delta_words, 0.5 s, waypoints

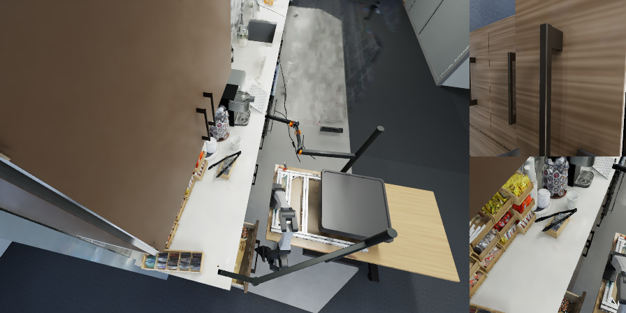R 165 1629 271, -82 57 -8, -58 -81 12, 66. Camera 1719, 0 84 54, 100 0 0

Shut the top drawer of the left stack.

R left 82 up 6 away 14 tipleft 1 open 1
